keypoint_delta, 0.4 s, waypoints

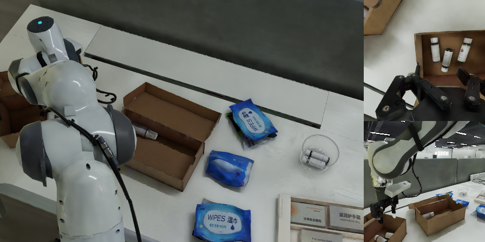R -365 1138 759, 1 100 0, -98 1 -20, 74. Camera 1253, 0 86 50, 100 0 0

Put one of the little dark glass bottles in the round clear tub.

R484498508498502509492499494
